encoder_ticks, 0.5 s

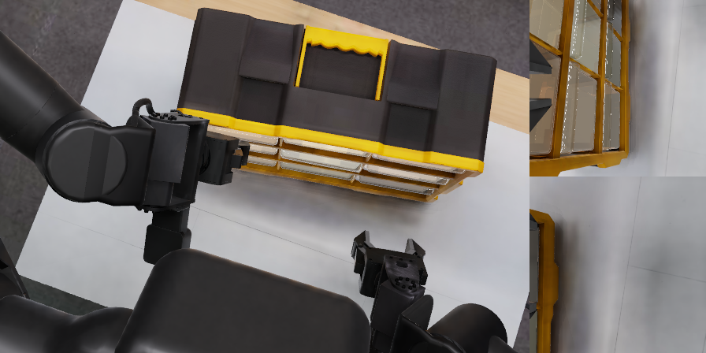R joints -5 -53 60 -123 106 -20 58, 250 -148 108, 50 8 -86, -16 99 -1, 59. L joints 68 137 28 -149 -40 34 -46, 281 104 276, 35 -22 -91, -5 97 -25, 21. Camera 110 -4 1248, 15 5 -99, 33 -94 0
1990,1448,2735,653,3249,1816,2704,59,2818,3602,2361,350,1589,2439,1529,21

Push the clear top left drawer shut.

1990,1448,2735,653,3249,1816,2704,60,2721,3514,2193,282,1431,2353,1551,60
